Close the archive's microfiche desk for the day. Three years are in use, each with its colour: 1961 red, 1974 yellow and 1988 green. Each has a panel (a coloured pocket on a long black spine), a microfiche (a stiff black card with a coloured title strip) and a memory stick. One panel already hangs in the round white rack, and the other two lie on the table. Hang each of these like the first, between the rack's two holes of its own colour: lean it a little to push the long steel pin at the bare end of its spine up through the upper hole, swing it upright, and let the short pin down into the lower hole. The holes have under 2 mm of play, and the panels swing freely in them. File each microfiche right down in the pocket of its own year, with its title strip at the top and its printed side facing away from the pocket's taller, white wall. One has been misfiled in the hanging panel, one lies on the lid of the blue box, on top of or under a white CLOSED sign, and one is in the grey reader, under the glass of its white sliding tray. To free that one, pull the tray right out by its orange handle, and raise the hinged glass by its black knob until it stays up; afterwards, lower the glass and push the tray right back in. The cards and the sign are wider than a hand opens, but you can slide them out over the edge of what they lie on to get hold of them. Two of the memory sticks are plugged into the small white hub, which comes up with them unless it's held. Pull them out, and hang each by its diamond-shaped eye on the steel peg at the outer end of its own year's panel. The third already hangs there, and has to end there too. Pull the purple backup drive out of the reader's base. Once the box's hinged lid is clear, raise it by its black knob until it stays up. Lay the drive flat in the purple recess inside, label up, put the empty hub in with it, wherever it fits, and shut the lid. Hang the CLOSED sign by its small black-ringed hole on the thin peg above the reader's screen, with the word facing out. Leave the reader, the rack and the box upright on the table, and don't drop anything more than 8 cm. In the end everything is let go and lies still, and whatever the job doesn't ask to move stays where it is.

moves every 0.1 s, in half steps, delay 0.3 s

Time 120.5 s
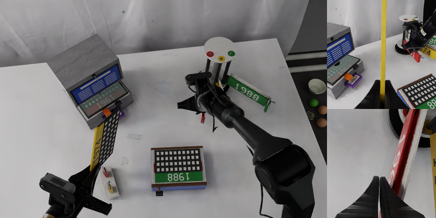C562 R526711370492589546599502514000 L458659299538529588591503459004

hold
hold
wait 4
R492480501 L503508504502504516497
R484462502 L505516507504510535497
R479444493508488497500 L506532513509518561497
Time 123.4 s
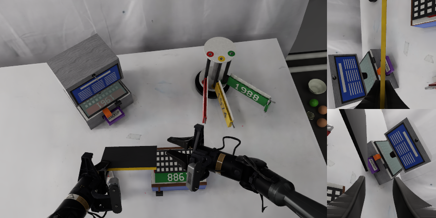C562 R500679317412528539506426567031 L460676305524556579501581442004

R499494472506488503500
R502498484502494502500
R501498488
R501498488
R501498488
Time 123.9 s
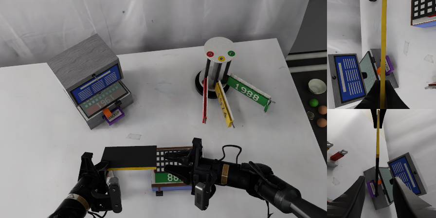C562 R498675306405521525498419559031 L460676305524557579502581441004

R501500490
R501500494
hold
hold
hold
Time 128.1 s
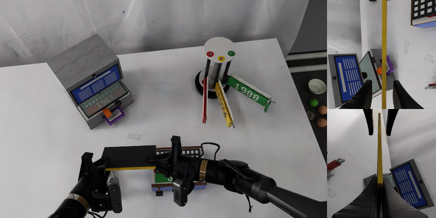C562 R486678308405521523497420559004 L460676305524557579501581441024

L487472454
L488462446500500496500
L487462454498494482500
L488464462495488471500
R516500518491512505497 L496468479493478445500
R530502536485522508497 L505474491489470424500
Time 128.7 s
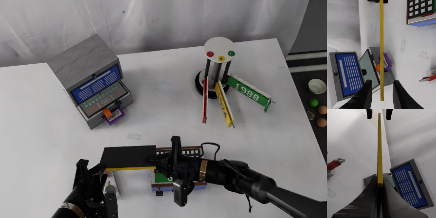C562 R486678308405521523496419559004 L458672299523558578502580440024

R553500561474538515497 L510474501487464408500
R571496579467550520497 L511472505490464402500
R586494589464558528497 L511474507488466400500
R592494590462560530497 L507472509490466400500
R598494588464560532497 L503470508491470406500
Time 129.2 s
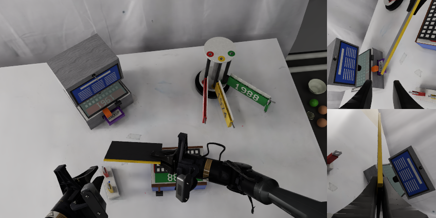C562 R491679313408520533507426566004 L457665296530550581545567442024

R599492584468560534497 L501470510493472410500
R603494579470560535497 L499474508496478431500
R608492576472560535497 L497478506499484445500
R612490572475558537497 L498486502500490468500
R615492568477558538497 L500492498502496482500
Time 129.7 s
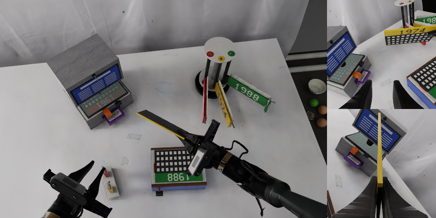C562 R509680330425516564549449571004 L458661299537536586587520454024

R617496563479558538497 L500494498503500492500
R618494559481558540497 L500496498
R617492552485556540497 L500496498
R615492546487554539497 L500496498
R588504541490542531497 L500496498
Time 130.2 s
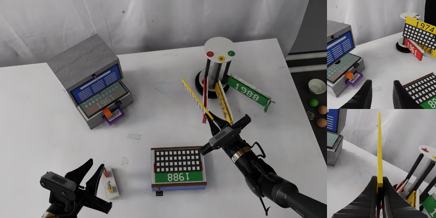C562 R531680344453514587584476549004 L458659300537531587591503460024

R562516538491530521497
R530526536493516511497
R510528533493508505497
R501516524
R500502514
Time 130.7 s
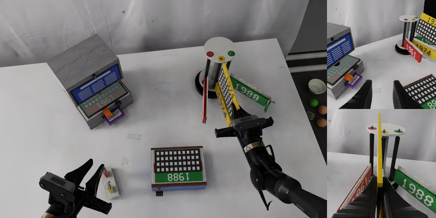C562 R549683353479517596598498521004 L458658299538529588591503459024

R501492508
R501488508
R501488508
R501490506
R501492506
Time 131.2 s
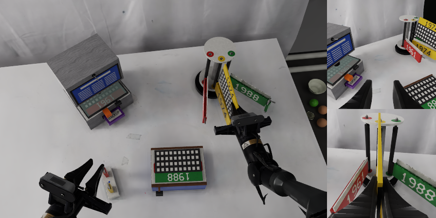C562 R550687355481520596598500520004 L458658299538529588591503459024

R502496504
hold
hold
hold
hold
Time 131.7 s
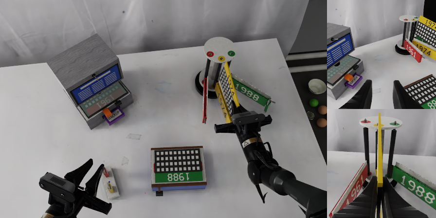C562 R550686356481518597598501519004 L458658299538529588591503459024

R500510500
R500520500502498498497
R500518498
R498514496
R501510494500496498497
R503510494498494498497
R503512494498494498497
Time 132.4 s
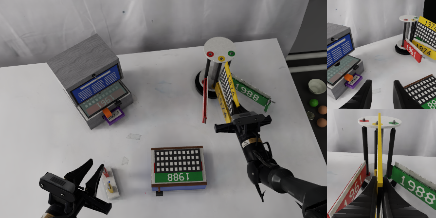C562 R550687357482517597598500519004 L458658299538529588591503459024

R501514494498494500497
R501514494498494500497
R503512494496494498497
R502512496496494498497
R503514494496494498497
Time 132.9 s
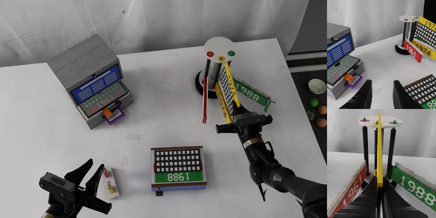C562 R551688357480516597598500521004 L458658299538529588591503459024

R501518494
R501522492
R501524490
R501522488498496500497
R502520484
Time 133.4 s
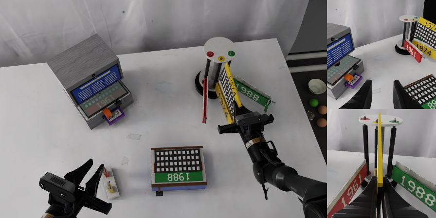C562 R552689358477516596597500523004 L458658299538529588591503459024

R500518480500498500497
R500516484
R499512488
R499508492
R499508492
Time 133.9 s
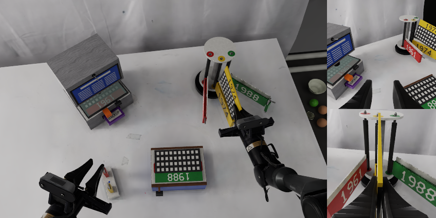C562 R553692356476516596597501524004 L458658299538529588591503459024

R499508494
R499508494
R499506494
R498504496
R498504496
R500504496
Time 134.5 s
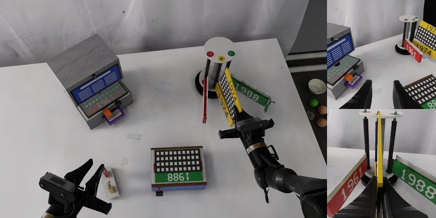C562 R553692355476516596597501524004 L458658299538529588591503459024

R500504498
R500504498
R500504498
R500504498
R500504498
R500504498
R500504498
R502506502494498497497
R503508504492498497497
R501510508486498496497
R501512510480498496497
R499512512478498495497
R499514512478500495497
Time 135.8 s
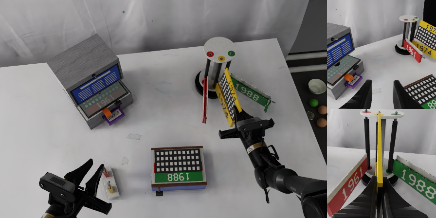C562 R553692355475517595597500525004 L458658299538529588591503459024

R499514512478500495497
R499512510478500495497
R499510506484500498497
R500508504490500499497
R500506502
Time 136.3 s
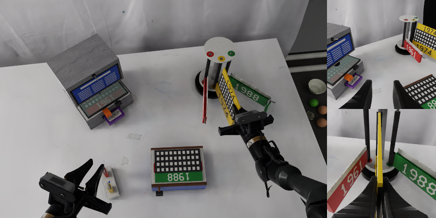C562 R552693357476529593597500525004 L458658299538529588591503459024

R500506500
R500506500
R500506500
R500506500
R500504500
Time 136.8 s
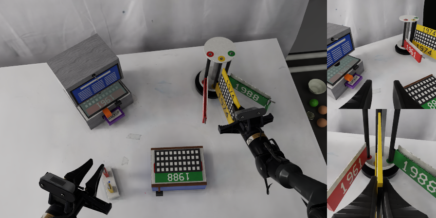C562 R552693358476533591597501525004 L458658299538529588591503459024

hold
hold
hold
hold
R502518500502500500497
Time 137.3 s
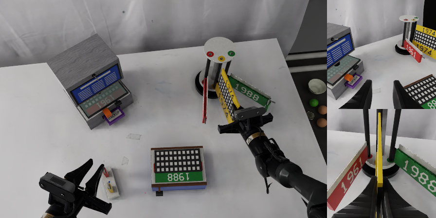C562 R552694358476534591597501525004 L458658299538529588591503459024

R500534502
R500542504504498500497
R500540504
R500522504506498501497
R500506504508500501497
R500498504506500501525
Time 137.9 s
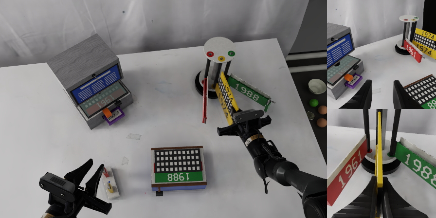C562 R552699358476535590597501526004 L458658299538529588591503459024

R500496504506500501525
R500494504506500501517
R499486508508500501500
R499482510508500501500
R499484508508500501500
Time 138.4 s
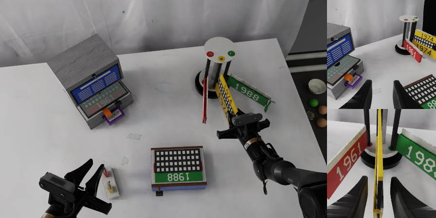C562 R552703357475536590597501526026 L458658299538529588591503459024

R499488506
R499490506
R500494504
hold
hold
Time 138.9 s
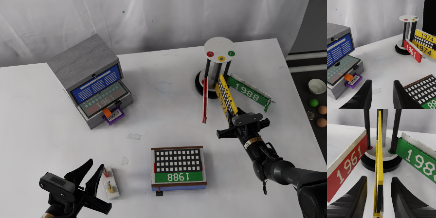C562 R552702358475533591596501526027 L458658299538529588591503459024

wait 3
R505488478
R511474457
R508466434498496498500
R501468424495494495500
R461492439489484489500
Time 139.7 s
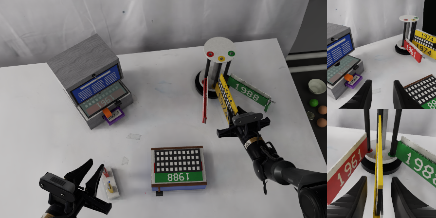C562 R552700357475531592596500526027 L458658299538529588591503459024

R423518456486474484500
R384530490486470480500
R369526518490472483500
R359524533492476485505
R359526533491478489505
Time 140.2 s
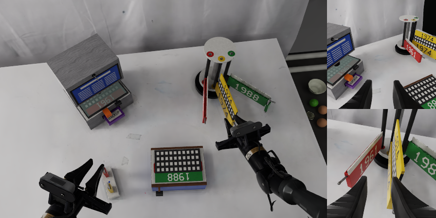C562 R545696347468536588593495536027 L458658299538529588591503459024

R354530527489482491500
R350534522489484493500
R347534518490486497500
R347534516492488501500
R344532511494490503500
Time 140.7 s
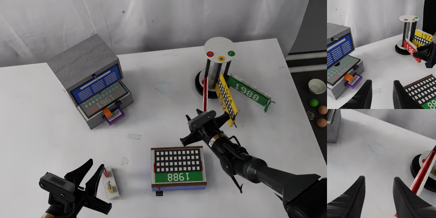C562 R516700354457543579585489552032 L458658299538529588591503459024

R342530505493490505500
R343528499495492507500
R345528495495492509500
R354524492497494512500
R362522489496494514500
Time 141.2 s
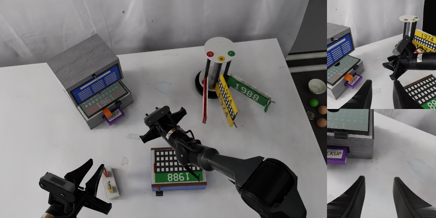C562 R483706358450544574581492559032 L458658299538529588591503459024

R393518487497496510500
R421514484495496507500
R457508489496498503500
R479504491
R491502493
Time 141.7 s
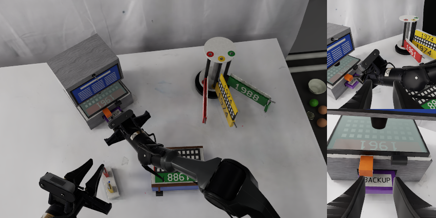C562 R455711357444541572579499561032 L458658299538529588591503459024

R495500493
R495500493
R493500491
R495500493
R495498493
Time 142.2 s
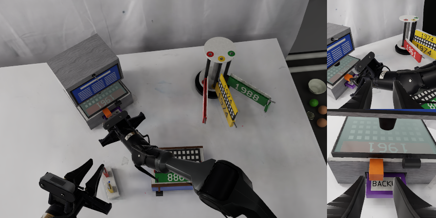C562 R452712357444541572579500561032 L458658299538529588591503459024

R497498496
hold
hold
hold
hold
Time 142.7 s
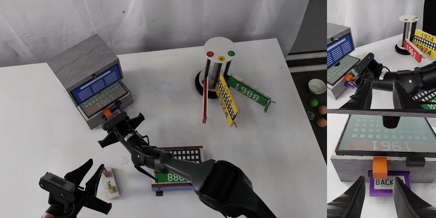C562 R451712356443542571578501562032 L458658299538529588591503459024

R490504515
R480512530
R475522539
R481532544
R487532539
R492524531
R500526520
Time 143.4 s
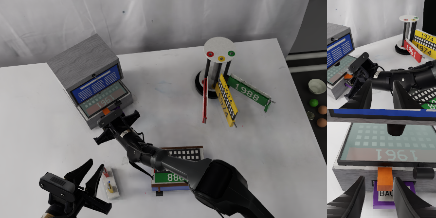C562 R447712359442540571578501563032 L458658299538529588591503459024

R505526511
R507526507
R507522505
R507514507498500498492
R507512507500500498492
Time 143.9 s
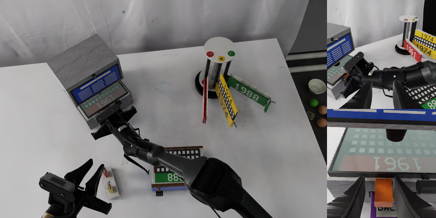C562 R444714364442540571578501562032 L458658299538529588591503459024

R505510505500500498484
R502508500500500498485
R500506498500500498487
R500504498500500498492
R500504498500500500492
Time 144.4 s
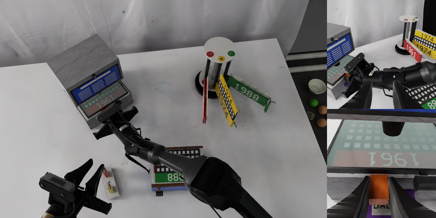C562 R445715365443541571578501562020 L458658299538529588591503459024

R515506480496500498492
R527506461495500495490
R539508446491500493490
R546508439491498493490
R548508435489498493490
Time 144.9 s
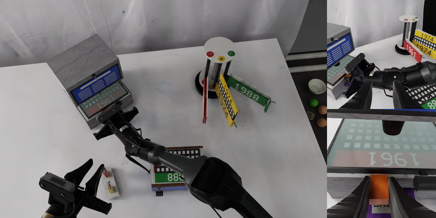C562 R446715363443541571579500562020 L458658299538529588591503459024

R548508433489498491490
R546508437489498491490
R546510439489498493490
R545510441489498493490
R546510439489500493490
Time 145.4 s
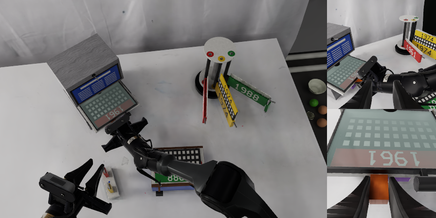C562 R455716352446548569579500562020 L458658299538529588591503459024

R541508447491500493490
R536508452491498493490
R524508467493498495490
R513508479495498495490
R508506487
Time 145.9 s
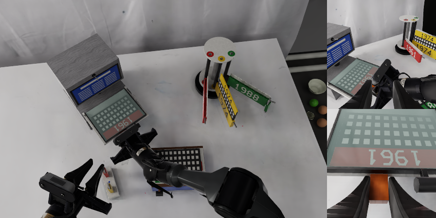C562 R463716341448553566579501562020 L458658299538529588591503459024

R505506489
R505506491
R505506491
R505506493
R503506494
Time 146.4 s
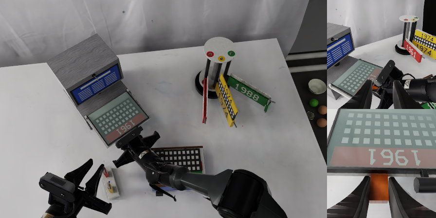C562 R465716339448555566579500562020 L458658299538529588591503459024

R503504494
R503506494
R502504496
R502504496
R503504494
R503504494
R502504496
R502506496
R503504494
R503504494500500498514
R502504496498500498513
R502502498500500500508
R497490506
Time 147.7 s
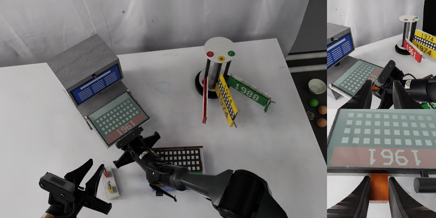C562 R465716339448555565579500562021 L458658299538529588591503459024

R497486508503502504500
R497488508
R497488508
R497490508
R497490506
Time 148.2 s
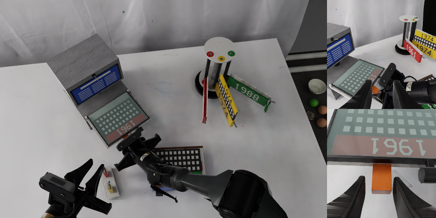C562 R466718337448558563578500563032 L458658299538529588591503459024

R498492504
R498494502
hold
hold
hold
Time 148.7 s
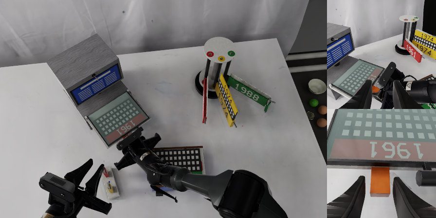C562 R466717338449557564578500562032 L458658299538529588591503459024

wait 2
R512482485
R524460471
R542448467502500500500
R556450469504502500500
R563474496508500501500
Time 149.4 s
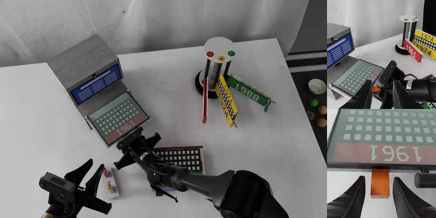C562 R466714337448556565578501562032 L458658299538529588591503459024

R566494522510500503500
R555506531507500505514
R545508528505500505514
R524508515502500504508
R513508506
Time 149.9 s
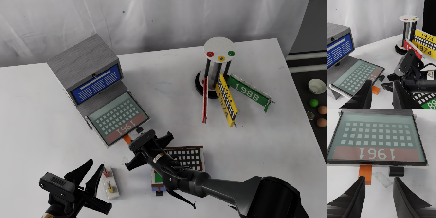C562 R476706336446551567578500562035 L458658299538529588591503459024

R508508501
R508510501
R510510501
R510510501
R508508501
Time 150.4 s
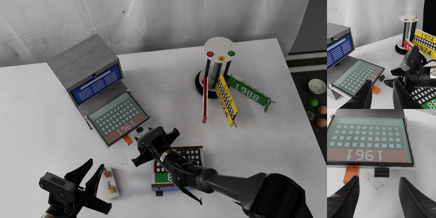C562 R480705338445548568578501563045 L458658299538529588591503459024

R504504500
hold
hold
R490512515
R481522528
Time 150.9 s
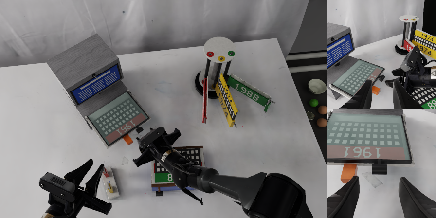C562 R481706338445549568578501562045 L458658299538529588591503459024

R471526537
R469526539
R472520531
R477518521
R484512512
R489508505
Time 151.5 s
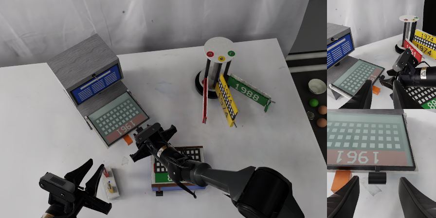C562 R477710344446549568578500562045 L458658299538529588591503459024

R494504501
R494504501
R494504501498498500495
R494504501498498500495
R496506500498498500492
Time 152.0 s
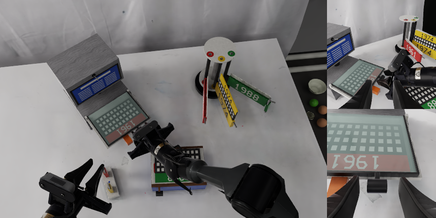C562 R476711346446548569579500562045 L458658299538529588591503459024

R498506498498498500492
R498504498498500500492
R500502498500500500492
R500500500500500500492
R500500500500500500492
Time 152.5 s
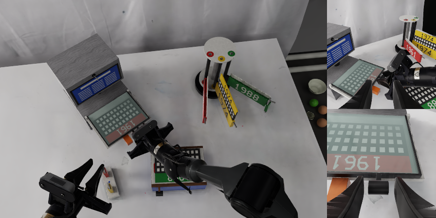C562 R475712346445549568578501563034 L458658299538529588591503459024

R500500500500500500492
R500500500500500500492
R500500500500500500492
R500500500500500500495
R500500500500500500495
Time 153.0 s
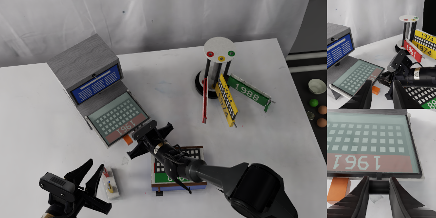C562 R475712346445549568578501563022 L458658299538529588591503459024

R500476502504500502506
R498452502507500505500
R495426507511500507500
R490404513515500510500
R483396522517500512500
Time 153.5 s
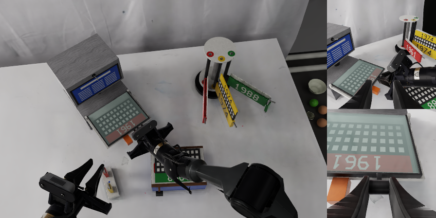C562 R475712346445549568578501563022 L458658299538529588591503459024

R478390530518500514500
R471392537518500514500
R469396539518500514500
R467404542517500512500
R466412544515500512500
